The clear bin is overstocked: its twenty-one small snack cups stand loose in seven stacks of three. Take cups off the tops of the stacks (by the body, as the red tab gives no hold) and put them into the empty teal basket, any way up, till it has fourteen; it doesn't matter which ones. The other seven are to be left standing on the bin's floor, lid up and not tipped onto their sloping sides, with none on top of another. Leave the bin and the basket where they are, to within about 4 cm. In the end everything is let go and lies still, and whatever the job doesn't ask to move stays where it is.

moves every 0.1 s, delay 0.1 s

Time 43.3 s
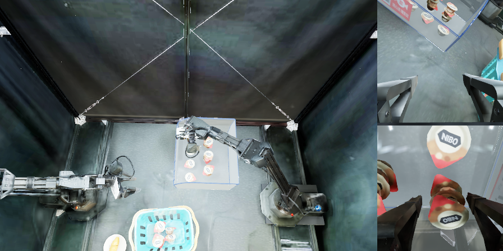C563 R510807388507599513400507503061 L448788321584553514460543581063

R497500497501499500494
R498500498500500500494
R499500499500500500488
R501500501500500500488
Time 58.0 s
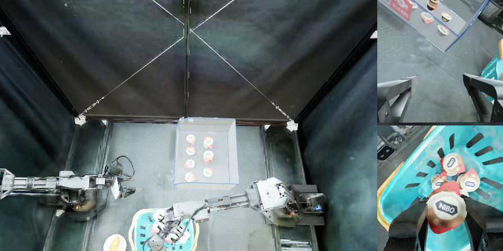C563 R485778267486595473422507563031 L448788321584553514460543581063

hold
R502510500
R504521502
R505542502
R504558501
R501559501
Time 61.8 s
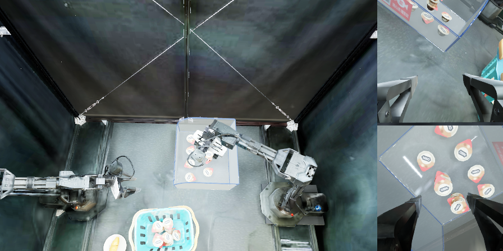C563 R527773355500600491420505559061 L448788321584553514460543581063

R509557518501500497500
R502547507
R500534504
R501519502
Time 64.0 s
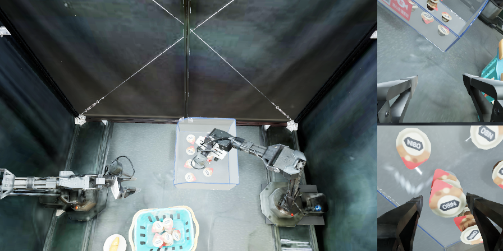C563 R532804361504600493420507560058 L448788321584553514460543581063

R496506497
R497502496
R497501496
R498500497500499501494
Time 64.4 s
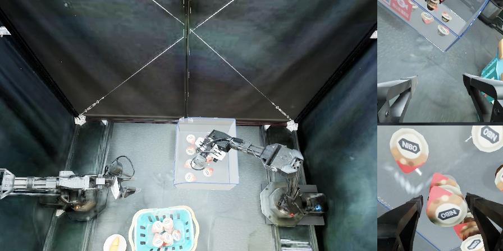C563 R531807360504600493420507560058 L448788321584553514460543581063

R498500498500499501494
R499500499500499500488
R499499500500500500488
R500499500500500500488
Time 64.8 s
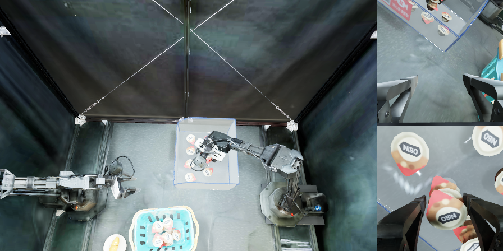C563 R531807360503600493419507559047 L448788321584553514460543581063

R500499501501500500488
R498491502500500500488
R497483502500500500488
R495459503501501501488
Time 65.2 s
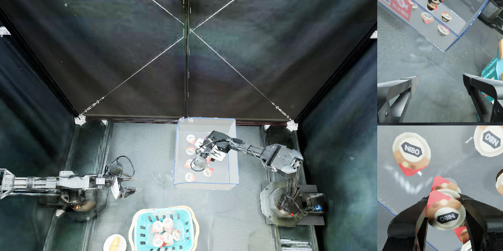C563 R531807359504600493419507558032 L448788321584553514460543581063

R494438505502501502488
R494422505503505502494
R496417503503509502494
R495421494503511502494
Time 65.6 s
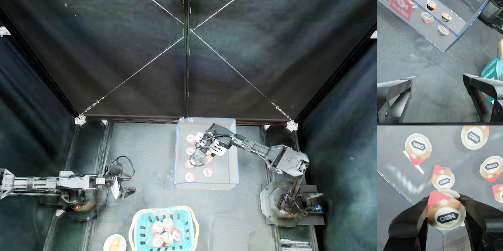C563 R530789360505600492421509561031 L448788321584553514460543581063

R493428485504512503504
R485448465504513503500
R478465449504514502500
R472480437504515502500
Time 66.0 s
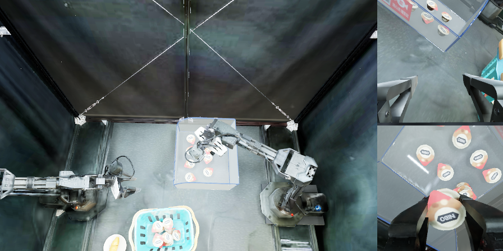C563 R527769352504600494433507574031 L448788321584553514460543581063

R469487432504515502500
R469490432505516502500
R467491433505517503500
R467494434504518502500
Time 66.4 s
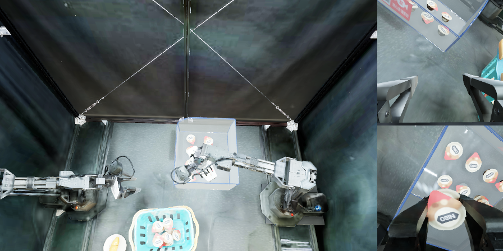C563 R519767331504600497448505585031 L448788321584553514460543581063

R467496434503518501500
R467500434503517501500
R468504433504516500500
R470511434503514500500
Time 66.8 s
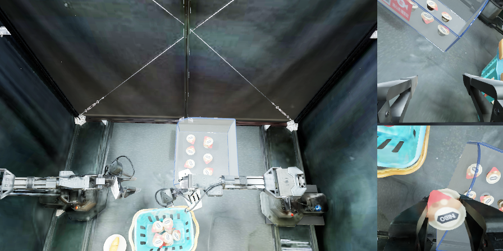C563 R507767303504600500472501596031 L448788321584553514460543581063

R471515435503513501500
R472518444502511502500
R473518451502509502500
R479513466501506502500
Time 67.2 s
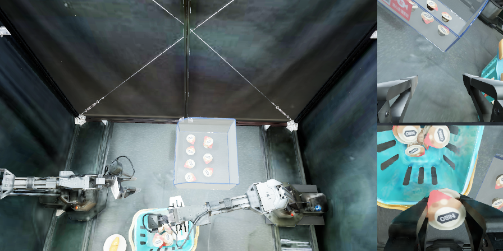C563 R498775281507600502486499599031 L448788321584553514460543581063

R483506478500504503500
R489499491500503503500
R493495497500502503500
R495493501500502503500
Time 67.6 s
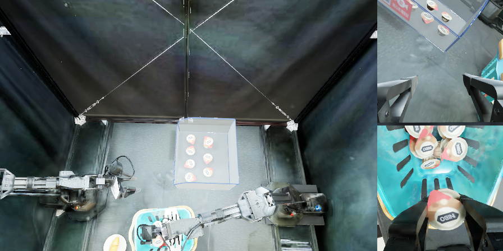C563 R494780273507600503490498599031 L448788321584553514460543581063

R496492501500501503500
R496492501500501503500
R496492501500501503500
R496493501
R497495500
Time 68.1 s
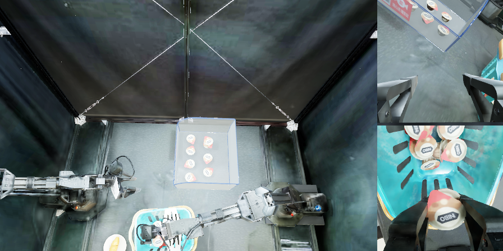C563 R493779273506600503491498600031 L448788321584553514460543581063

R498496500
R499498500
hold
hold
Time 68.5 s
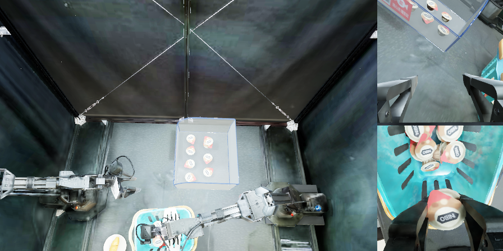C563 R492778273505600503491498600031 L448788321584553514460543581063

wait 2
R502506502
R504513502
R508530505
R509542506
R508548506
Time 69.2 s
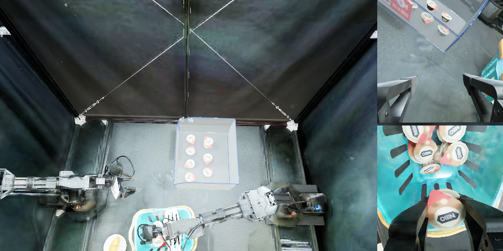C563 R493783273504600503491498600031 L448788321584553514460543581063

R507549507
R505541507
R503535507
R503528506
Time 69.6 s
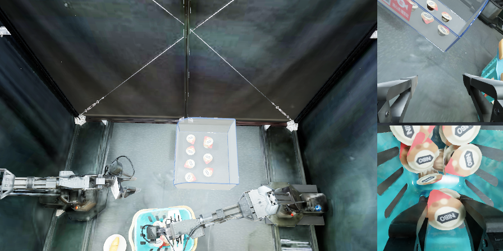C563 R494799274503600502491498600031 L448788321584553514460543581063

R503524506501501497500
R504518505501501497500
R505514505501501497500
R505511505501501497518
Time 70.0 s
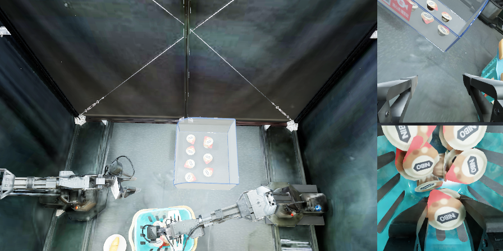C563 R494803274502600502491498600031 L448788321584553514460543581063

R506510505501501497518
R506510505501501497512
R505510504500501497500
R501500503
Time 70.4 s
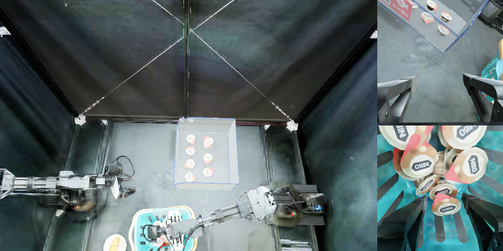C563 R494804275503600502491498600047 L448788321584553514460543581063

R498488500
R494462495
R490442492
R491428492500498501515
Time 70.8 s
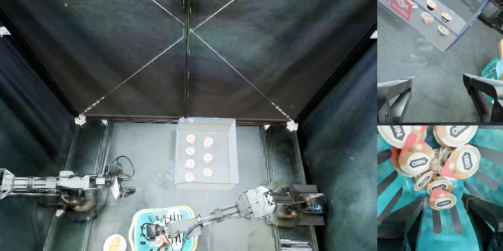C563 R494798276506600503493497600047 L448788321584553514460543581063

R493422493500496501515
R503433509499493501508
R512446523499491501500
R519462546498490502500
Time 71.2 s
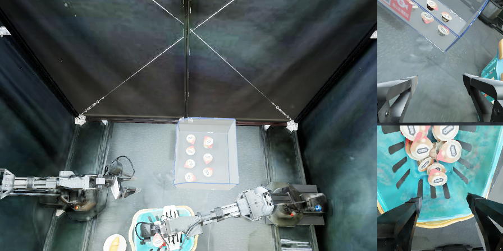C563 R492778275507600503490497599061 L448788321584553514460543581063

R524474565498489502500
R526487574498488501500
R528493574498486501500
R528496571498485501500
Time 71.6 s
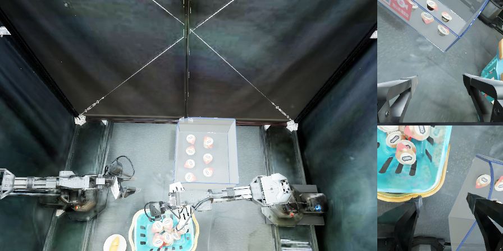C563 R501769298506600503473499596061 L448788321584553514460543581063

R528496570497484501500
R527497570497484500500
R527497570498484500500
R528499569498484500500
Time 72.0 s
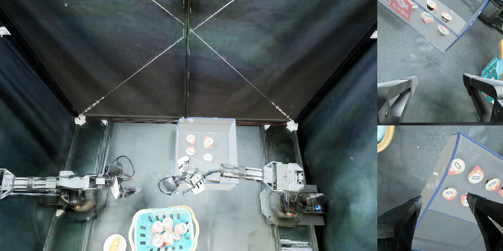C563 R510769325506600501453502588061 L448788321584553514460543581063

R527498569498483500500
R527499569498484500500
R528499569498485499500
R528501569498486499500
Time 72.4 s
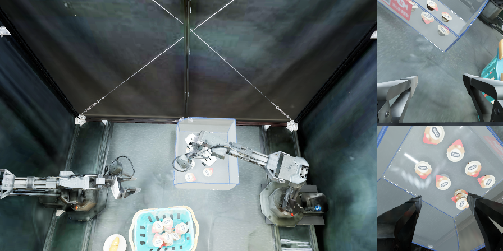C563 R520769350507600501436504576061 L448788321584553514460543581063

R525504569498487499500
R522520559498488500500
R520536550498490500500
R511548531498493500500
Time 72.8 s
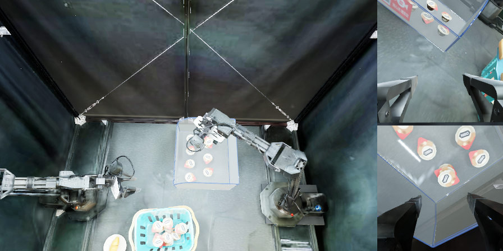C563 R530773374508600501424505565061 L448788321584553514460543581063

R504557515498495499500
R499546505499497500500
R496534500
R497518498
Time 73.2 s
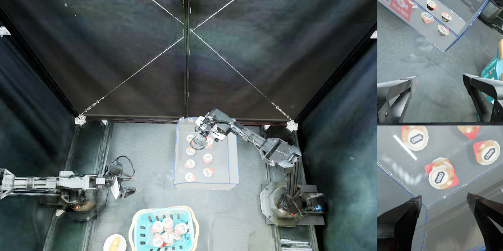C563 R532789381508600501422505562061 L448788321584553514460543581063

R499510496
R499505495
R499504495498498499500
R499504495498498499500
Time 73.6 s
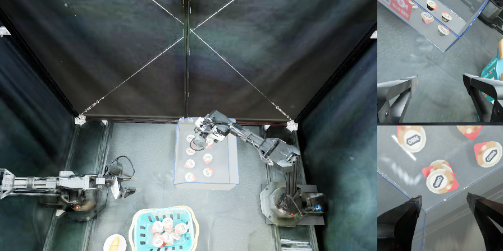C563 R532792382507600502422505562061 L448788321584553514460543581063

R499504496
R499502497
R499501498
hold
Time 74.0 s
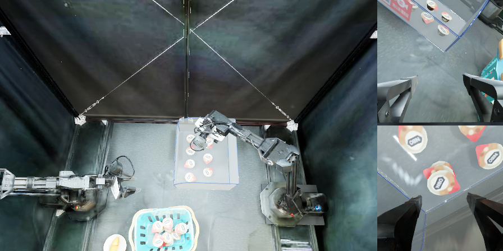C563 R532792381508600501421506561061 L448788321584553514460543581063

hold
hold
R498499499
hold
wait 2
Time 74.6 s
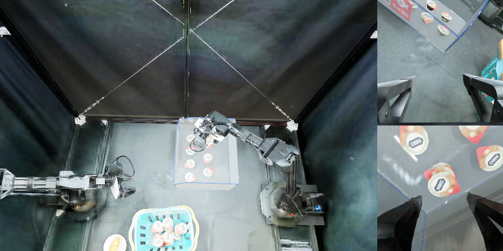C563 R532793381508600500421506561061 L448788321584553514460543581063

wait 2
R500506498498500502500
R500514494495500504500
R502528493494500504496
R503538494494501503500
R503536498496502501500
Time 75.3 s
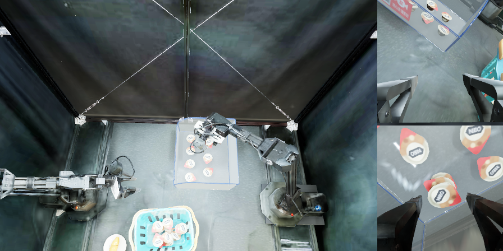C563 R530798378503600496419505559059 L448788321584553514460543581063

R503531501
R504519501
R505511501
R505505500
